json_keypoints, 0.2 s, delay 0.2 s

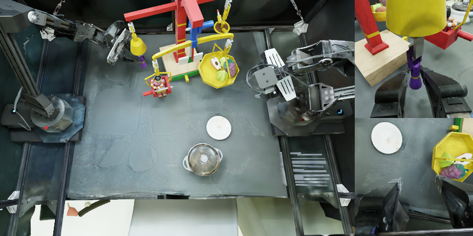R 28 -255 219, 5 42 -91, 91 35 21, 52. L 225 139 88, -41 -87 -26, -90 43 -1, 14. Camera -257 -3 828, 29 0 -96, -2 -100 0
{"right": {"points": [21.7, -305.0, 327.4, -4.6, -267.3, 210.9, 60.9, -242.4, 226.3]}, "left": {"points": [274.7, 243.6, 119.7, 209.7, 146.4, 87.9, 240.4, 131.7, 88.3]}}

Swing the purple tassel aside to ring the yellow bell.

{"right": {"points": [21.7, -304.8, 327.5, -4.5, -267.2, 210.9, 60.8, -242.5, 226.1]}, "left": {"points": [270.8, 241.4, 119.2, 210.8, 141.7, 88.1, 228.7, 132.9, 88.3]}}
